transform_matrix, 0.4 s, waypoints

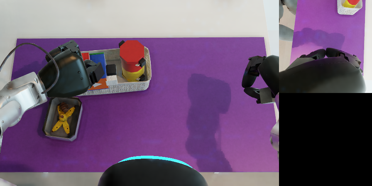R 312 -185 169, 1 50 -87, 98 16 10, 0, tips -29 83 130, -25 88 123, -56 41 57. L 339 174 169, 71 8 -70, 15 -99 4, 25, tips 2 67 131, 5 100 134, 44 42 57. Camera 13 6 855, 37 4 -93, 8 -100 -1
right matrix: -0.186 0.982 0.007 0.312 0.854 0.159 0.495 -0.185 0.486 0.098 -0.869 0.169; gripper: 0.000; thumb: -0.029 0.083 0.130; index: -0.025 0.088 0.123; middle: -0.056 0.041 0.057
left matrix: 0.690 0.149 0.708 0.339 0.130 -0.988 0.081 0.174 0.712 0.036 -0.702 0.169; gripper: 0.025; thumb: 0.002 0.067 0.131; index: 0.005 0.100 0.134; middle: 0.044 0.042 0.057

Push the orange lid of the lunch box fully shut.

right matrix: -0.145 0.986 -0.081 0.282 0.814 0.165 0.557 -0.189 0.562 0.015 -0.827 0.176
left matrix: 0.691 0.149 0.708 0.340 0.131 -0.988 0.080 0.175 0.711 0.037 -0.702 0.169; gripper: 0.000
